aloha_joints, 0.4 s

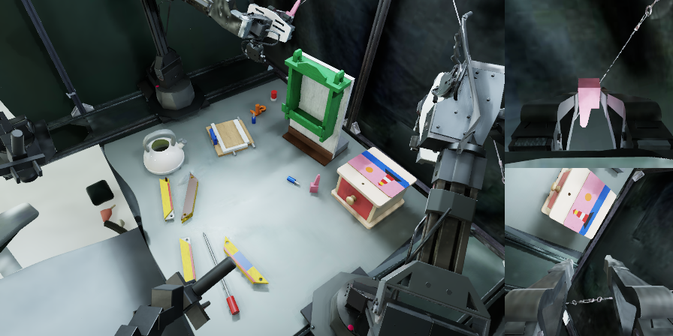R joints -56 -38 11 0 88 90, 188 -325 359, 37 26 -89, 72 52 46, 30. L joints 25 -7 21 75 82 88, 330 258 323, 90 34 -28, -30 94 17, 21. Camera -311 -529 794, 35 55 -76, 84 -55 -1
[0.437, -0.119, 0.366, 1.313, 1.437, 1.529, 0.34, -0.969, -0.658, 0.198, 0.007, 1.539, 1.572, 0.48]

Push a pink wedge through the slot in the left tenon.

[0.392, -0.113, 0.373, 1.352, 1.450, 1.640, 0.00, -0.969, -0.658, 0.198, 0.007, 1.539, 1.572, 0.49]
